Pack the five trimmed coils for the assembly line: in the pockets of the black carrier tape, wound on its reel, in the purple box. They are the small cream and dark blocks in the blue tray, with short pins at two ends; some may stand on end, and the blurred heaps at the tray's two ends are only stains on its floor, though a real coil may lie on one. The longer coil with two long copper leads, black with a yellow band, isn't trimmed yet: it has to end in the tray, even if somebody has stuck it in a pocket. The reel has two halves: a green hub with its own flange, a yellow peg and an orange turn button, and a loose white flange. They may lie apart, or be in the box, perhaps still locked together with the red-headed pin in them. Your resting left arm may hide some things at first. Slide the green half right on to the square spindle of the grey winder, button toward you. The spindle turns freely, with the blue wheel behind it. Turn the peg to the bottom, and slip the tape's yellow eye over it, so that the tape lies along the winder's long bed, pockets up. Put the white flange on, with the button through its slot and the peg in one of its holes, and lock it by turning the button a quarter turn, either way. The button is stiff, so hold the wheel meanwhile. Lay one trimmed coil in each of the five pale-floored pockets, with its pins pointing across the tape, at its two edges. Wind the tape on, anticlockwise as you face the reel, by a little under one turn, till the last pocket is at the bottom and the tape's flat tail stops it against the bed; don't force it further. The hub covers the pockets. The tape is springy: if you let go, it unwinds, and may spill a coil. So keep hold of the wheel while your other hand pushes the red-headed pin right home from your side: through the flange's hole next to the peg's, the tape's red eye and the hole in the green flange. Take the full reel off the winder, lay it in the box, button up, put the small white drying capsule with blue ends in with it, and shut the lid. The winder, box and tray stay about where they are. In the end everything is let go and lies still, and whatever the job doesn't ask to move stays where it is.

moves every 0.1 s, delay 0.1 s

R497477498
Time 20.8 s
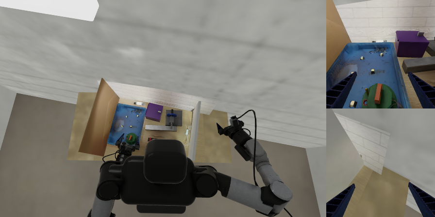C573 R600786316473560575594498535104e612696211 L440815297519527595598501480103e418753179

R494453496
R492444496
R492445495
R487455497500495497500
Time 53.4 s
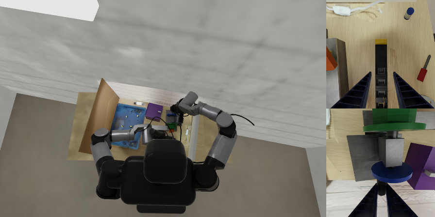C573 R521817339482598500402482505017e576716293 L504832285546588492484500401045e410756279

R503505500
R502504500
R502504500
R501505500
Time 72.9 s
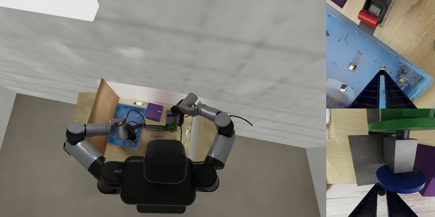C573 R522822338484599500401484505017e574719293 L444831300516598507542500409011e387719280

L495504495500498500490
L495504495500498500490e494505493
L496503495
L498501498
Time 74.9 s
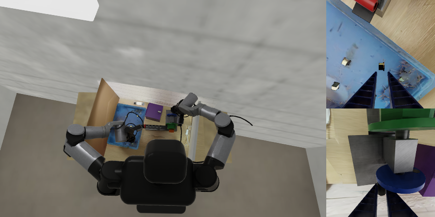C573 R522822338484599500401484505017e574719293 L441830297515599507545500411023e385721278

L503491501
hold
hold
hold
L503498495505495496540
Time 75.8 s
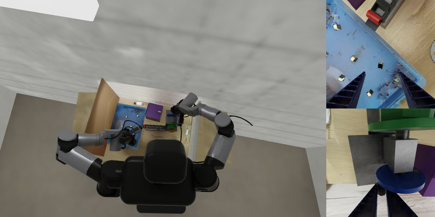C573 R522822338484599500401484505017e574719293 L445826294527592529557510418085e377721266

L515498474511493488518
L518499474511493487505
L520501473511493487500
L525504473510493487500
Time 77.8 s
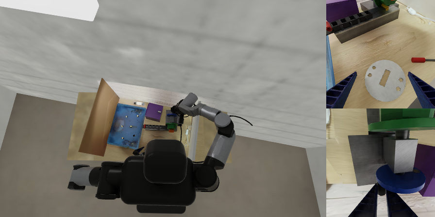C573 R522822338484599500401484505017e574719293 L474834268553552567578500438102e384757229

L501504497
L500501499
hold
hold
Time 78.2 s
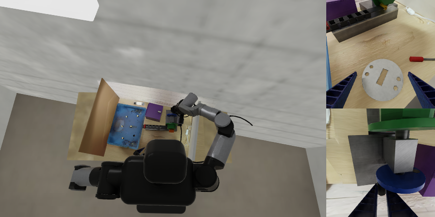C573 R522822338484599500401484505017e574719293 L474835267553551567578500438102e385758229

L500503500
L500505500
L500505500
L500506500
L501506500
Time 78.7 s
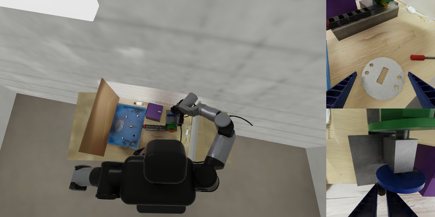C573 R522822338484599500401484505017e574719293 L474837267553552567578500438102e385759229

L501505500
L501505500
L501506500
L501505500
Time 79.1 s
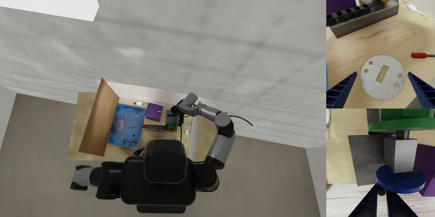C573 R522822338484599500401484505017e574719293 L474839267553552567578500438102e386760229

L501505501
L501505501
L501504501
L500505500
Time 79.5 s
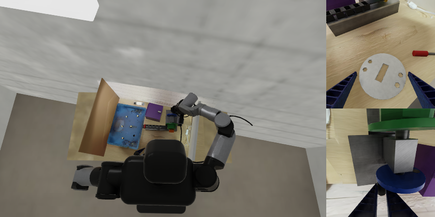C573 R522822338484599500401484505017e574719293 L474841267553552567578500438102e387761229

L500506500
L500500500
L500500500500500500500
L500499500
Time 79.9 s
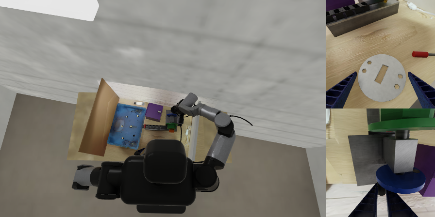C573 R522822338484599500401484505017e574719293 L475840267554551567578500438102e387761229

hold
hold
hold
L499501500
L499501500499500500500
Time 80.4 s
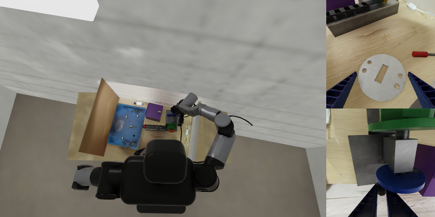C573 R522822338484599500401484505017e574719293 L475840267554551567578500438102e387761229

L499501500499500501460
L499501500500500501460
L500501500500500500469
L500501500500500500469
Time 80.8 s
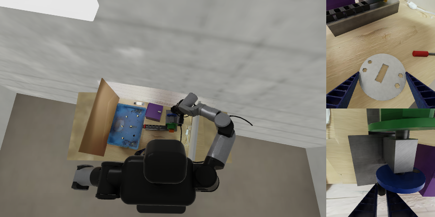C573 R522822338484599500401484505017e574719293 L475841267553551567578500438091e387761229

L500501500500500500469
L500490500497500502490
L499479500495500504490
L501468501491500505490
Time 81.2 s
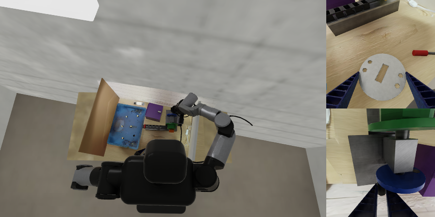C573 R522822338484599500401484505017e574719293 L474837267551556565578501437091e385759230

L502465501488500508490
L504474504493500504490
L505488503
hold
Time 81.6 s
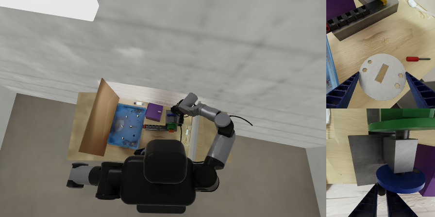C573 R522822338484599500401484505017e574719293 L474829267547567558578500437091e382755233

hold
hold
L496493504505506503490
L492486508509512506490
L491485509509514507490
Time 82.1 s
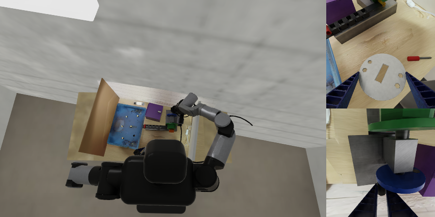C573 R522822338484599500401484505017e574719293 L472826268549565558572508431091e380752235

L493485509509515507490
L495486509509515506490
L496487509509515506490
L497487509509515506490
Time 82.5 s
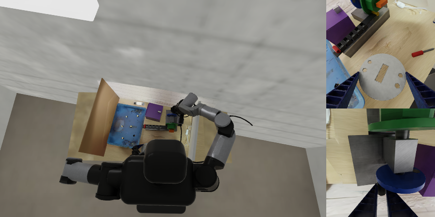C573 R522822338484599500401484505017e574719293 L470821272555562555554524419091e376744240

L498487510509515506490
L500488510510515506490
L500488511510515506490
L502488511510515506490
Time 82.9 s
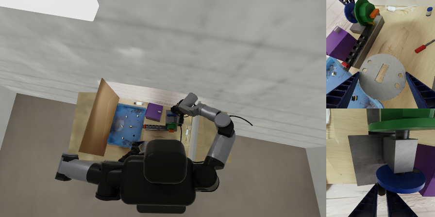C573 R522822338484599500401484505017e574719293 L470816275561560551533540414091e373737245

L503488512511514506490
L505489512511514506490
L506489512511514507490
L508489513511513506490
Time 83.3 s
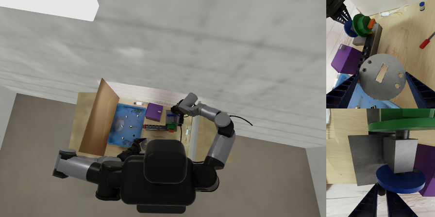C573 R522822338484599500401484505017e574719293 L471811280566558547510556417091e373732250

L510489512511513506490
L511491512512513507490
L513492512512513506490
L516493511511513506490
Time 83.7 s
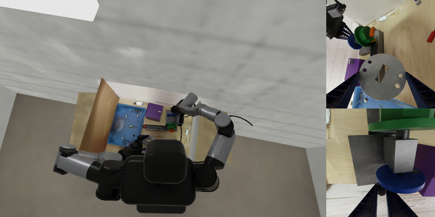C573 R522822338484599500401484505017e574719293 L476808285569557544489569428091e374730256

L516495512512513506490
L518495512512513506490
L518498512512513507490
L521499512512513506490
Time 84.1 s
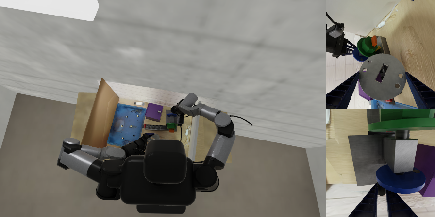C573 R522822338484599500401484505017e574719293 L483806289572556540470578445091e378732264

L521501511512513506490
L522503510512513506490e514511517
L523505510512512506490e516512516
L525506510513512506490
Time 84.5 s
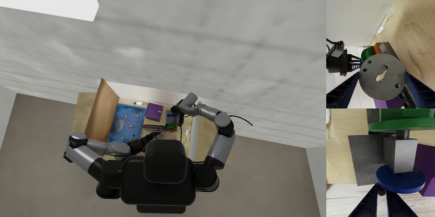C573 R522822338484599500401484505017e574719293 L493807293575556536455583467091e385735272

L526508510513512507490
L527513509512510507490
L527515508512507507490e526521513
L520513505508505505490e519520505
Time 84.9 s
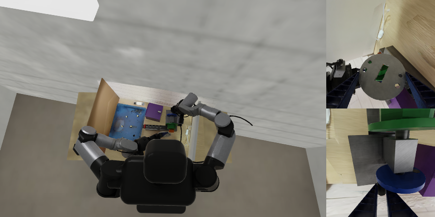C573 R522822338484599500401484505017e574719293 L504812296574557536443581490091e394741279

L515510504506502503490
L513510505506501504490
L512509502504501503490
L509507503504501502490
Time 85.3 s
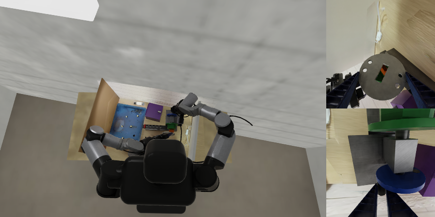C573 R522822338484599500401484505017e574719293 L510816297573557538439579498091e401747281

L507506503503500502490e506512496
L506506501502500502490e504512494
L505504502502500501490
L505504502
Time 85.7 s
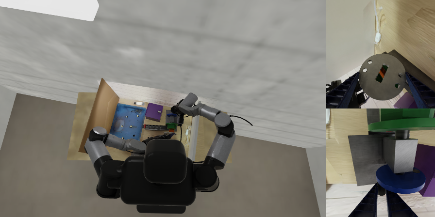C573 R522822338484599500401484505017e574719293 L512818297572557540437578502091e404751280

L505504502502500501490
L505504502502500502490
L503503501
Le499504496
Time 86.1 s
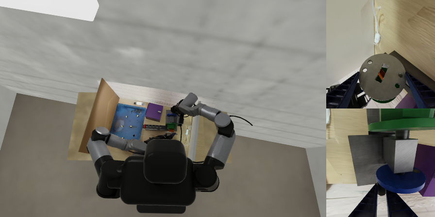C573 R522822338484599500401484505017e574719293 L514819298571558541436577503091e406753280

Le497504495
hold
hold
hold
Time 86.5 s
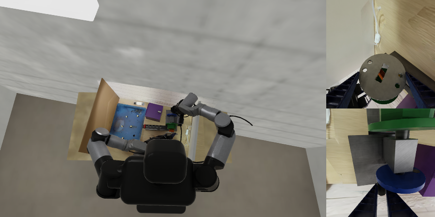C573 R522822338484599500401484505017e575719293 L514819298571557541436577504091e406753279

R499493500
R499487500
R495484500500500501490
R492485500500500502490
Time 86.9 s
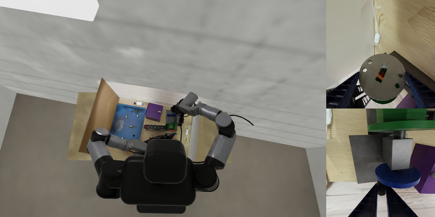C573 R522819338483599500401483505017e575717293 L514819298571558541436577503091e406753279

R490489500
R490493500500500502490
R491495500
R491496500500500503490
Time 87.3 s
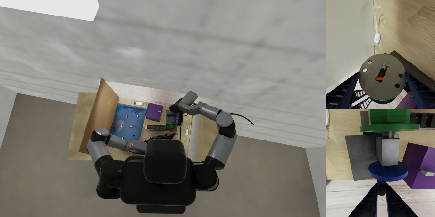C573 R519815339482598500402482505017e575716293 L514819298571558541436577503091e406753279

R491497500
R493499500
R494500500500500502490
R494500500
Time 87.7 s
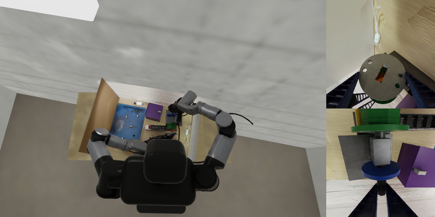C573 R515814339478598500402478505017e574716293 L514819298571558541436577503091e406753279

R496501500
R496501500500500501490
R497500500
R498501500
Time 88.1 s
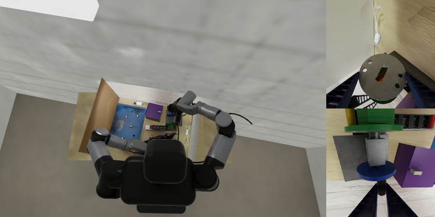C573 R514814339477597500403477505017e574716293 L514819298571558541436577503091e406753279

R497501500
R497502500500500501490
R497502500
R497502500
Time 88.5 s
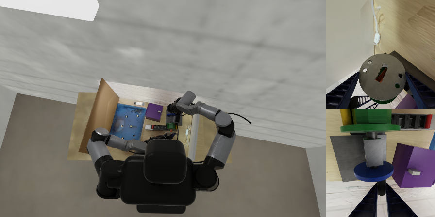C573 R512815339476597500403476505017e574717294 L514819298571558541436577503091e406753279

R498502500
R498502500500500501490
R498502500
R498502500
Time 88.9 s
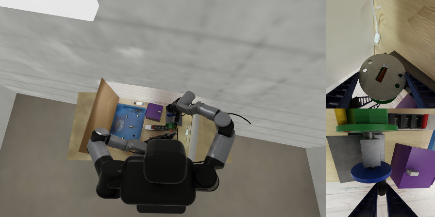C573 R511815339475597500403475505017e573717294 L514819298571558541436577503091e406753279

R497502500
R497502500
R499501500
hold
